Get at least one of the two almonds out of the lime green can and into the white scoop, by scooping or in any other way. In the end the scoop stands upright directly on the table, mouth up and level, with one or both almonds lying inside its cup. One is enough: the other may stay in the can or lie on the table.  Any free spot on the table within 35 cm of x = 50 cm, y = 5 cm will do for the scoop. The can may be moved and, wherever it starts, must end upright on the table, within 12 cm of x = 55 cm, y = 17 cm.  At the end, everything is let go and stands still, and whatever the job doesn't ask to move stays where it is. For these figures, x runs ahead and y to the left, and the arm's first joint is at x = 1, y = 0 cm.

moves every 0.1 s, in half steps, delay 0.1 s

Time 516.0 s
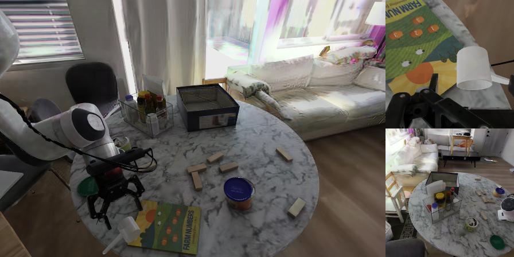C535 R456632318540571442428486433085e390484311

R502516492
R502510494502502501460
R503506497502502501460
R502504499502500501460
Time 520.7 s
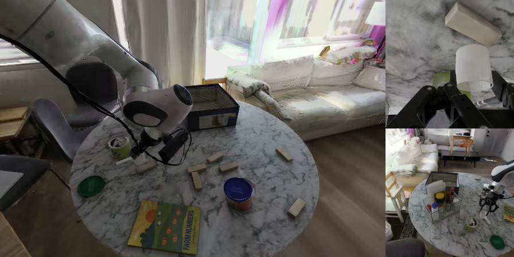C535 R448629385445580523455495411045e411498314

R480510540520492518490
R477506535518492516490
R478508531517492513490
R477510529516494515490
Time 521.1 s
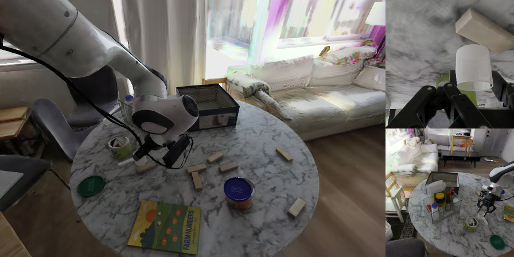C535 R448631387442577525456496410045e415502314

R477506529516494515490
R477506529515494513490
R477508527513494512490
R477508529512494510490
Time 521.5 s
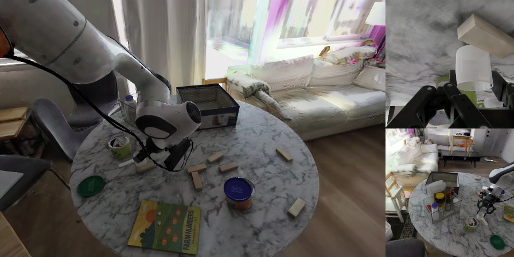C535 R448632387439574527457497410045e417504315

R477508529512496510490
R476508526510496507490
R476508526510496507490
R476508524510496507490
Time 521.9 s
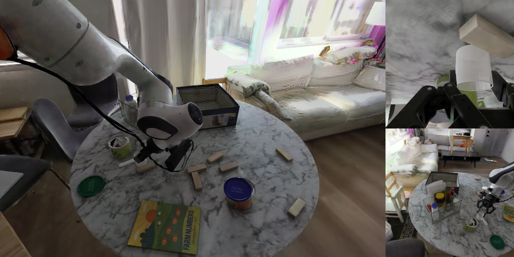C535 R448632387438574527457497410045e417504315

R476508524510496507490
R476508524510494507490
R476508524510494507490
R482506518507496504520
R488504511505498504520
R494502507502500501520
R500500500500500500514
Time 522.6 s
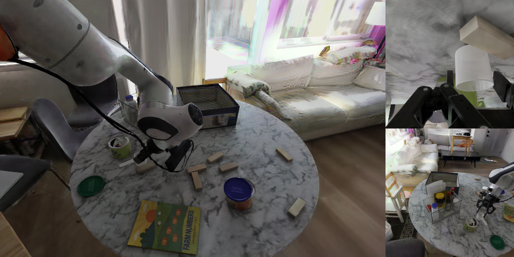C535 R449633387438574527456497410060e418505315

R497462503499498498505
R491426508500494494500
R482402511497488482460
R471386512492482471460
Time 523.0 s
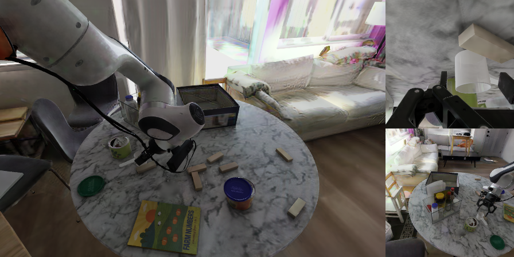C535 R453628387443578526457499410058e414501314

R442394520490480464460
R417410526487478459467
R396440528488478457477
R388466527486478456486
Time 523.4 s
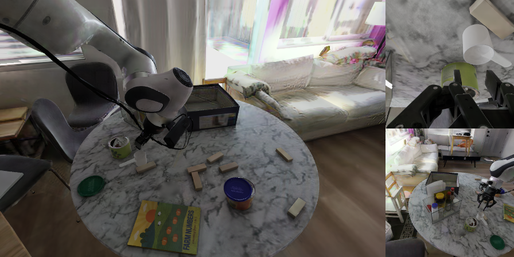C535 R447617392459590516466501406023e403492313

R384482524488478457495
R387490521487478459500
R414490510491484472500
R423490506493486475500
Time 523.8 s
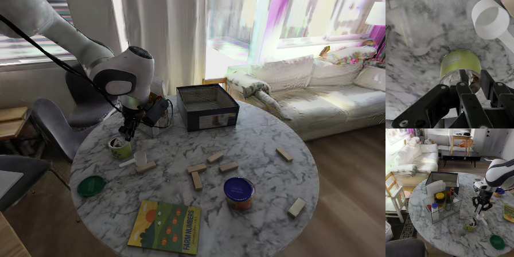C535 R436617398475597508474502403020e393487314

R434490503493488475500
R439492503493488475500
R441490501495490482500
R446494501496492486500
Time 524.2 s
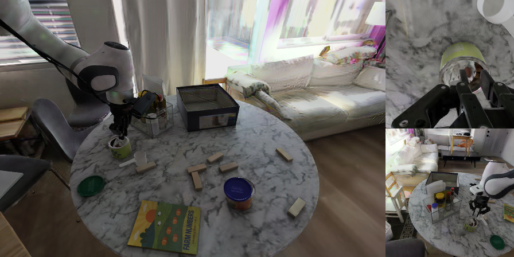C535 R430617400487599504480502402020e388485314

R455498497496492486500
R460502494495492488500
R460502494495492488500
R461502497495494490500
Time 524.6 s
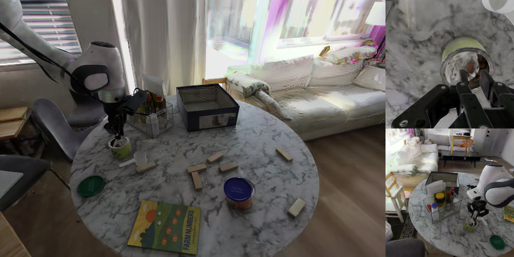C535 R427619401494600502483501401020e386484315

R463502497495494490500
R463502497495494490500
R468502495497496491500
R475500493497496495500
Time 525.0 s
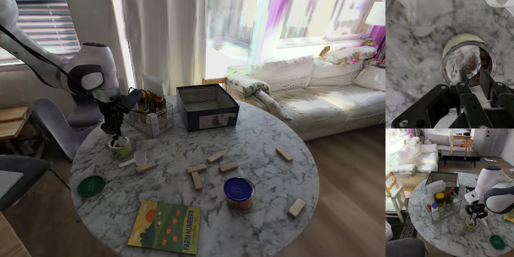C535 R424620402499600501485501401020e385484315

R480498490
R483496489
R484496491
R482496490
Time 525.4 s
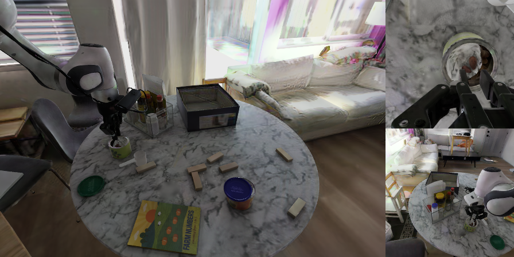C535 R424620402499600501485500401020e384484316

R483494493
R488492492
R493492494
R497494495
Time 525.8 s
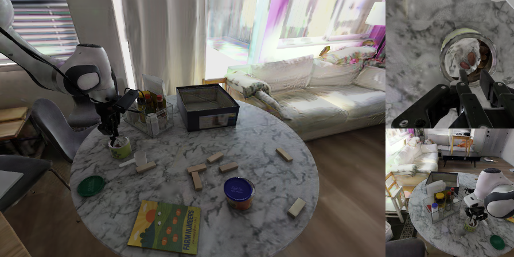C535 R422620402500600500486500401020e383484316

R499496496
hold
hold
hold
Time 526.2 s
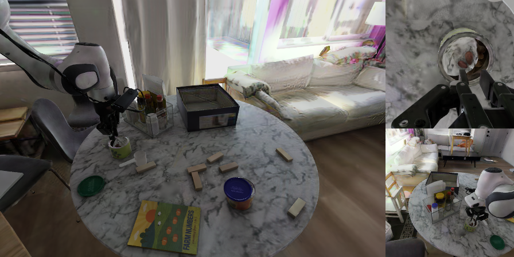C535 R422619401500600500487500401020e383484315

hold
R516516503500488500500
R532530503500478500500
R534530504500478500500
R531544507500484500500
R526550512500488500500
R520550516502490501500
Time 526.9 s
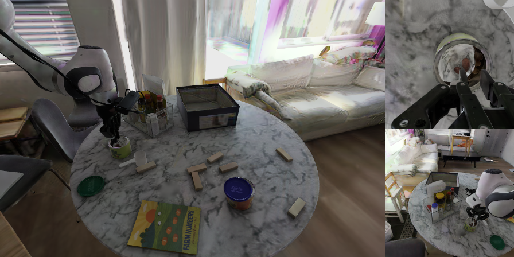C535 R424623399500600499493499400020e384485316

R520548518502492501500
R520544518502494501500
R520540516502494501500
R520536516502494499500
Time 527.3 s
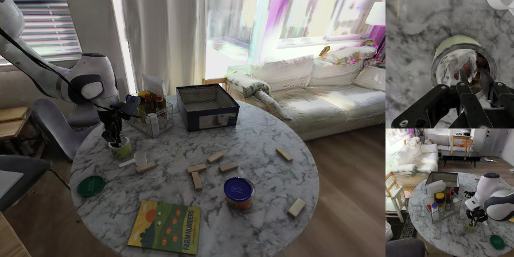C535 R424628399500600499493499400020e386487319

R520528516502494499500
R518528516502494499500
R516528515502494501500
R514530515502494501500
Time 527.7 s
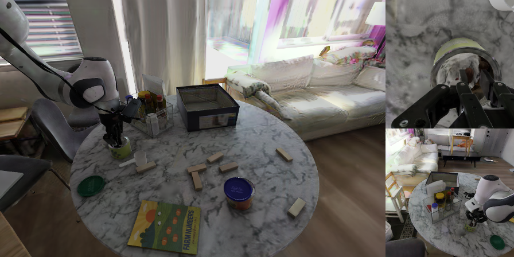C535 R424630399500600499494499400020e387488320

R516526515502494501500
R516522515502494499500
R516520515502494499500
R516520515502494501500
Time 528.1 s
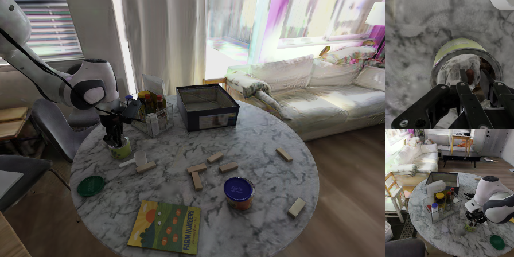C535 R424631399500600499494499400020e387488320

R515520513
R515520513
R513520512
R507516511
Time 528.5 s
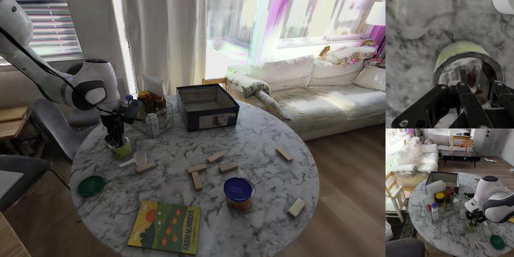C535 R426632400500600500496500400020e388489321

R502512507
R498512501
R496512499
R497512497
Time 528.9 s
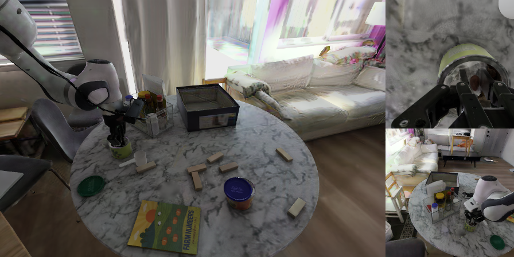C535 R427632401500600500496500400020e388489322

R497512497
R497506497498500499480
R497498497498500499480
R497460497498500499483
R497420495499500502489
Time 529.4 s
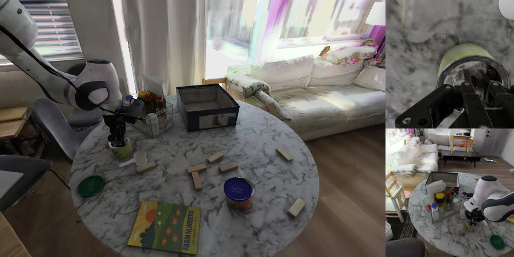C535 R427632401500600500497500400012e388489321

R522412482499502502489
R542410462498502501489
R560420447
R564444438
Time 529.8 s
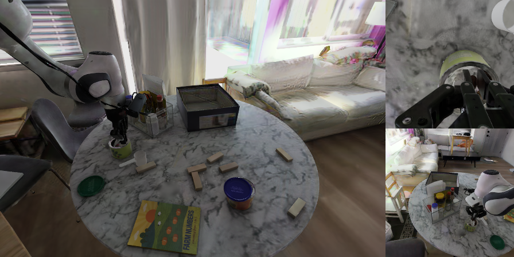C535 R436623399502600500497501400012e389487317

R564460438
R557472442
R544476450
R520476468
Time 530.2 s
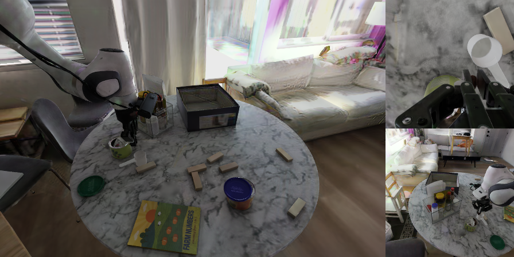C535 R447621391502600500497500400012e391486314

R504488478
R496498486
R493506488500500506490
R495512488
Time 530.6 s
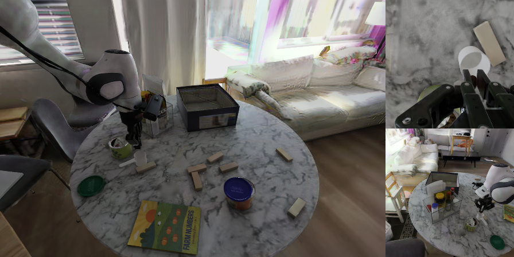C535 R449622389502600499497499400012e392486314

R497510491
R499508496
R499506498
R500504500
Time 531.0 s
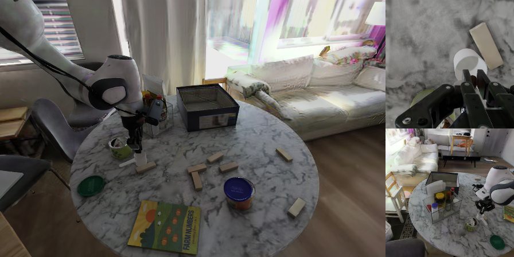C535 R450626387501600498498498400012e393487315

R500504500
hold
R497494503
R497488503
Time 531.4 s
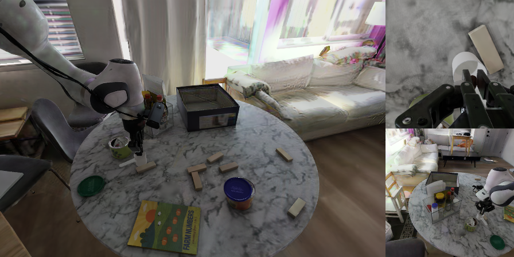C535 R450628386501600498498498400012e394488315

R494486505
R495486503
R496488501
R496488499
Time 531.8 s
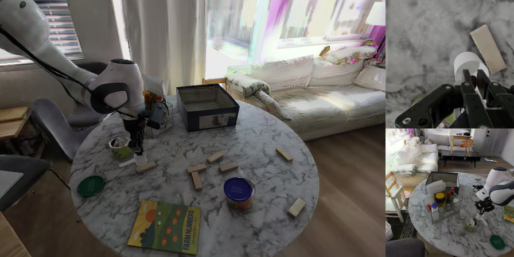C535 R450628387500600500497500400012e394488315

R494490498
R495492496
R493496496
R493498494
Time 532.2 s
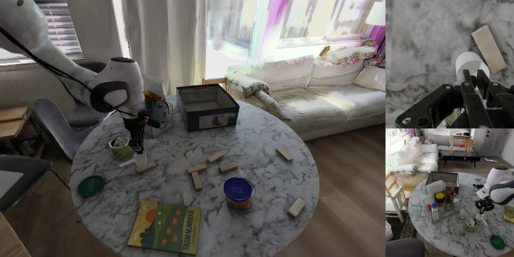C535 R451626388500600501497501400012e394488315

R492500493
R493500494
R495500494
R497500495
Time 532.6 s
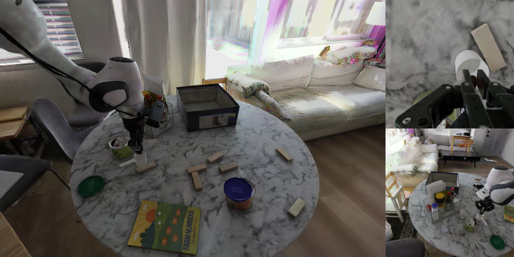C535 R450626387500600500497500400012e394487315

hold
hold
hold
hold
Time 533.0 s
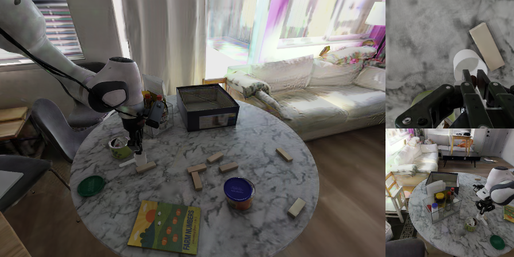C535 R449626387500600500497500400012e394487315

hold
R503512503
R507524504
R508528502
R507532504
R507530506
R508526509
R509520511502500499514
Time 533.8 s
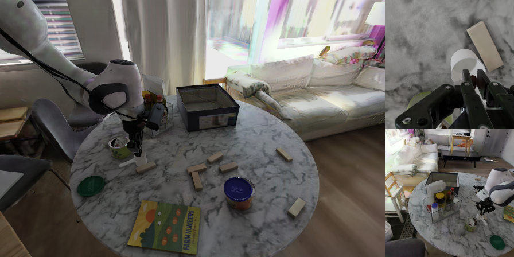C535 R449628386499600498497498400012e394488315

R511518512
R511516512
R511516512503500497495
R510512509502500499489
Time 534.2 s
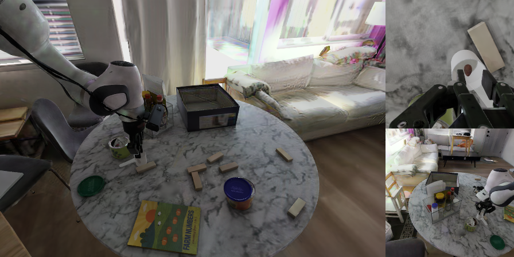C535 R450629386500600499497499400023e394488316

R507514506501500498491
R503514503
R501514502
R501514502
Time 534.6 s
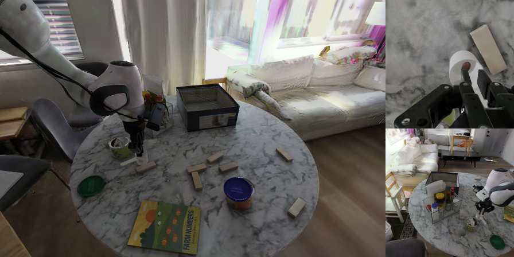C535 R450629387500600500496500400014e394488315

R501514502
R501514502
R501514502
R501514502
R499492498
R495472494
R499432498
R502392501
R487364500498500501540
R470350495498500501540
R455352491498500501540
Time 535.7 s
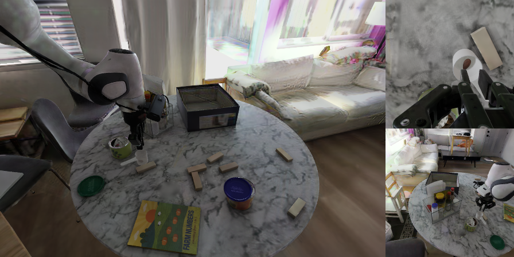C535 R451616389501600501497501400026e390484311

R443358487497502503540
R452398486497502503540
R465436483498504501540
R476470482498504501533
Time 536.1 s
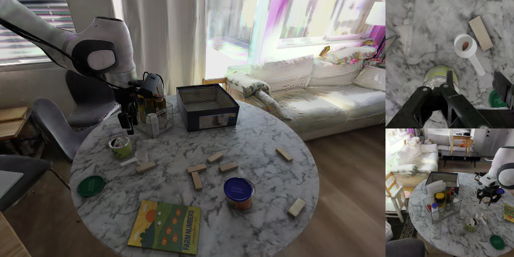C535 R447599390501600501499501400061e383479304

R480488482497506503524
R480492482495506503515
R482490482497504503506
R486488485
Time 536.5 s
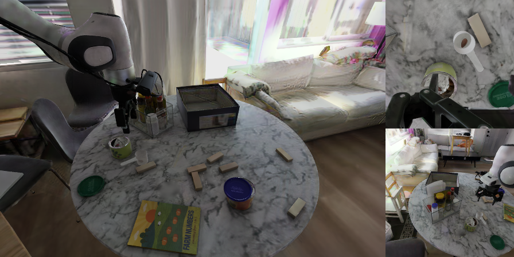C535 R445599388500600500497500400085e382478303

R488488490
R493490494
R497494495
hold
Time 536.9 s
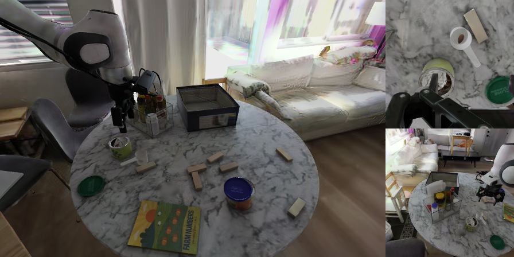C535 R444597387500600500497500400085e381478302

hold
R504504501
R504502501
R503502503
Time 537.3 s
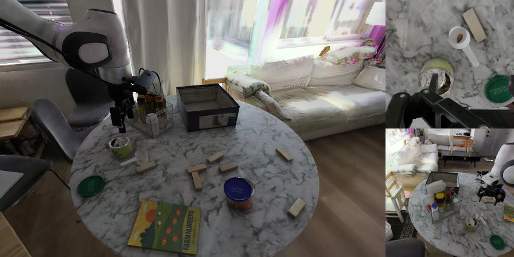C535 R444597387500600500496500400085e381478302

R503502503
R503502505
R503502505
R503502505
R503502503
R503502503
R503502503
R503502503
R503502503
R503502503
R503502503
R503502505
R503500505
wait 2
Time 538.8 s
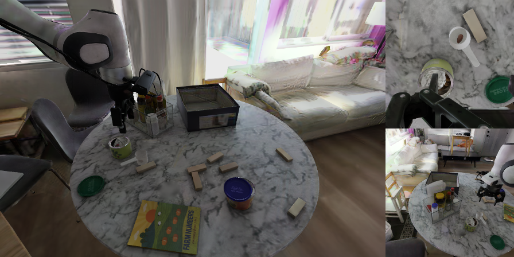C535 R444598387499600500496500400085e381478302

hold
hold
hold
hold
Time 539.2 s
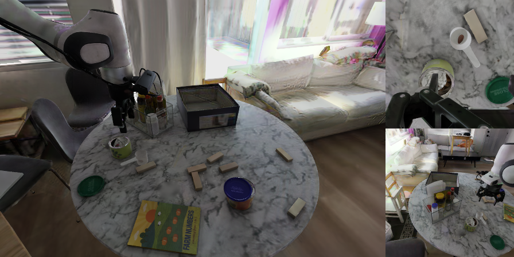C535 R444598387500600500497500400085e381478302

hold
hold
hold
hold
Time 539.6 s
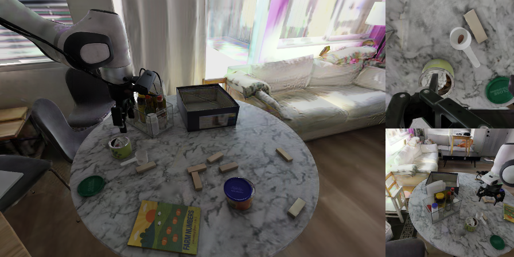C535 R444598387500600500497500400085e381478302

done
